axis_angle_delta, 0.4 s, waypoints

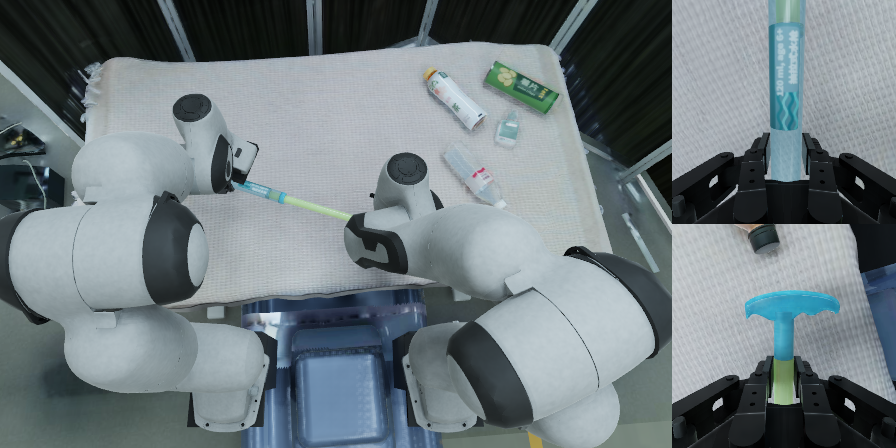R 306 -122 94, 0 0 -100, -96 29 0, 18. L 427 257 97, 1 0 -100, -95 32 -1, 28. Camera -27 6 1123, 31 -1 -95, 0 -100 1

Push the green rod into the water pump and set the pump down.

right position: 3.6 3.7 0.0; rotation: -0.85 0.52 -0.04 0.2; gripper: 0.0
left position: 0.4 -6.2 0.0; rotation: -0.30 0.94 -0.15 0.1; gripper: 0.0
